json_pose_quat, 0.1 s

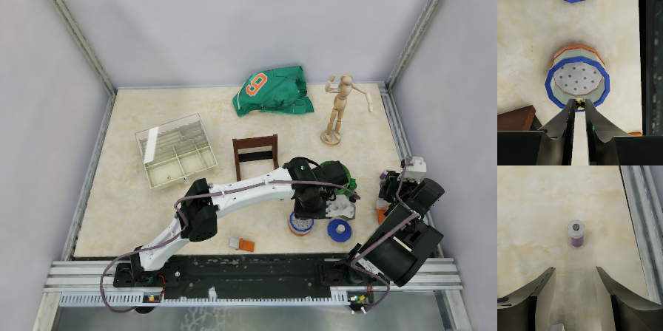R 273 -458 56, 89 -11 -44, -13 -99 -2, 39. L 150 -170 92, -8 -32 -94, -98 21 2, 9. Camera -165 -23 952, 50 2 -87, 0 -100 -3
{"right": {"position": [0.273, -0.458, 0.056], "rotation": [0.027, 0.847, -0.059, 0.528], "gripper": 0.039}, "left": {"position": [0.150, -0.170, 0.092], "rotation": [0.136, 0.621, -0.765, 0.100], "gripper": 0.009}}

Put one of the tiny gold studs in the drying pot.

{"right": {"gripper": 0.040}, "left": {"position": [0.152, -0.169, 0.093], "rotation": [0.137, 0.621, -0.764, 0.103], "gripper": 0.000}}
